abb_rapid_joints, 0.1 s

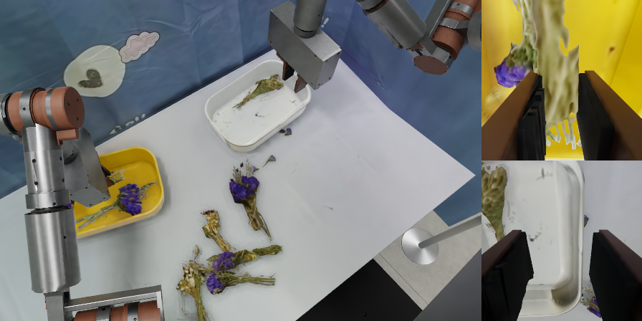R joints -47 83 74 -90 23 129 128, 464 -196 159, -1 1 -100, -100 6 1, 31. L joints -131 -96 108 -75 -15 112 -111, 559 232 102, -2 -11 -99, 96 -27 1, 15. Camera 176 190 809, 31 -26 -92, -64 -77 0
T_ROB_R: MoveAbsJ [-46.5,83.4,74.1,-89.6,23.0,128.5,127.7], vmax, fine, tool0;
T_ROB_R: g_MoveTo 31.3;
T_ROB_L: MoveAbsJ [-130.6,-96.3,107.8,-74.8,-15.3,111.5,-110.6], vmax, fine, tool0;
T_ROB_L: g_MoveTo 15.1;

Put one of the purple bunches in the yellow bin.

T_ROB_R: g_MoveTo 31.2;
T_ROB_L: MoveAbsJ [-127.5,-95.1,104.0,-71.3,-18.3,104.7,-106.5], vmax, fine, tool0;
T_ROB_L: g_MoveTo 13.5;
